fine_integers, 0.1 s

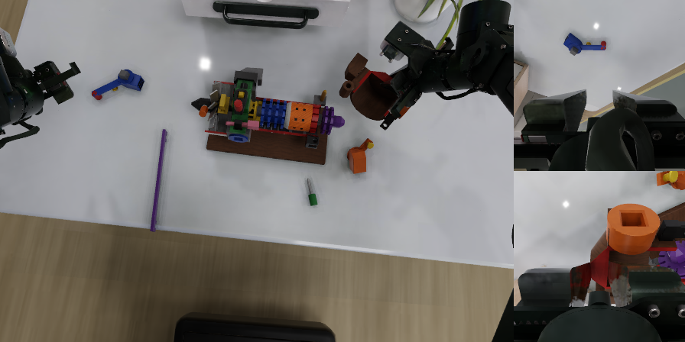R 556 -215 141, 31 42 -86, -80 59 0, 17. L 462 378 211, 55 14 -83, -46 88 -15, 35. Camera 207 12 773, 24 2 -97, 7 -100 0
55588,-21535,14095,-11884,23546,3340,1747,46168,37767,21115,-6599,24556,-91,3523

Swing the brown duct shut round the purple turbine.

56117,-18032,15983,-12545,23313,3246,0,46167,37766,21092,-6600,24560,-88,3598
